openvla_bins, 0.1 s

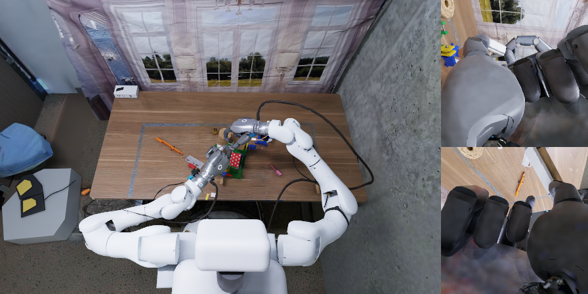R 44 -17 1177, -30 58 76, 50 77 -40, 26, tips -65 -142 233, -61 -175 232, -26 -135 139, -12 -144 129, 5 -151 122. L 0 12 1169, -14 -63 76, 67 -63 -40, 27, tips -68 150 218, -69 187 218, -32 147 125, -13 153 117, 9 153 118. Camera 1335, 1 -48 -88

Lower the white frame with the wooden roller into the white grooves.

127 130 130 128 128 128 77 128 128 128 128 128 128 128 128 128 128 128 128 128 128 128 128 128 128 128 128 128 0 128 128 128 128 128 128 128 128 128 128 128 128 128 128 128
